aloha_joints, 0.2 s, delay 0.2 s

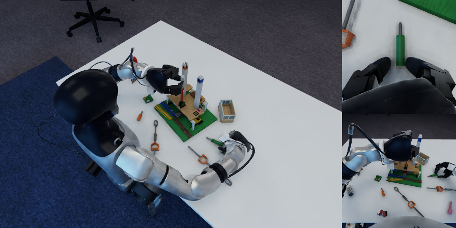R joints -28 -52 20 35 -9 -12 26, 337 -245 10, -12 51 -85, 98 22 0, 23, tips -13 68 129, -13 99 126, -49 43 59. L joints -56 44 -36 -12 90 -23 30, 333 -15 235, 88 -40 -24, -41 -91 1, 12, tips 5 72 124, 7 91 130, 46 40 57. Camera -106 -358 794, 43 39 -81, 67 -74 0
[-0.981, 0.774, -0.629, -0.214, 1.567, -0.409, 0.522, 0.13, 0.005, 0.072, 0.124, 0.007, 0.091, 0.130, 0.046, 0.040, 0.057, -0.484, -0.915, 0.350, 0.616, -0.164, -0.216, 0.445, 0.24, -0.013, 0.068, 0.129, -0.013, 0.099, 0.126, -0.049, 0.043, 0.059]

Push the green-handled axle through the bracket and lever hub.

[-0.946, 0.763, -0.637, -0.226, 1.599, -0.376, 0.522, 0.00, 0.005, 0.072, 0.124, 0.007, 0.091, 0.130, 0.046, 0.040, 0.057, -0.475, -0.909, 0.354, 0.588, -0.172, -0.177, 0.422, 0.00, -0.012, 0.074, 0.127, -0.012, 0.095, 0.125, -0.049, 0.043, 0.059]
